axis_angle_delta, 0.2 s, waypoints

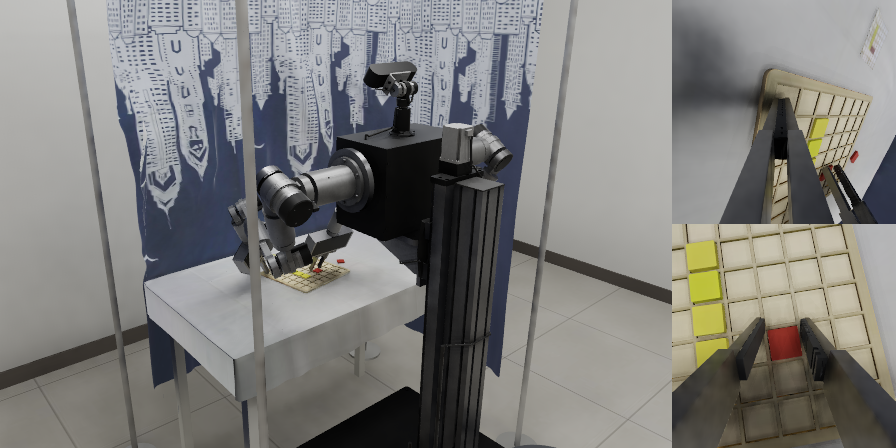R 437 -58 22, 50 0 -86, -1 -100 0, 29. L 519 89 21, 24 -50 -83, 34 -76 55, 0. Camera -1030 1086 856, 72 -61 -34, -64 -76 0

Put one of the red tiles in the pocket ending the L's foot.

right gripper: 3.9
left position: -0.2 0.1 -0.2; rotation: 0.44 0.90 0.01 1.2
